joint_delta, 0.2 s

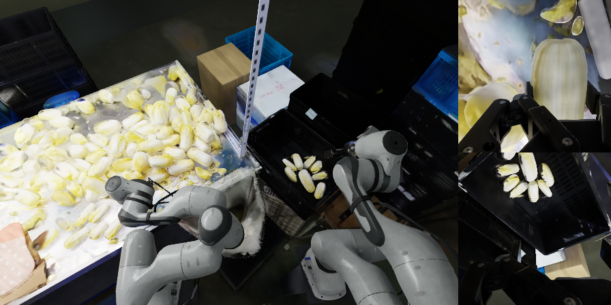R joints -5 -62 -7 -162 -3 125 -6, 344 -426 371, 45 1 -90, 2 100 2, 87. L joints 89 -73 -93 -163 -90 108 -18, 317 470 51, 5 1 -100, -100 -3 -5, 58. Camera -149 42 1242, 53 -3 -84, -9 -100 -3

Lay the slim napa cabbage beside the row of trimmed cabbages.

L504502490500488504506461
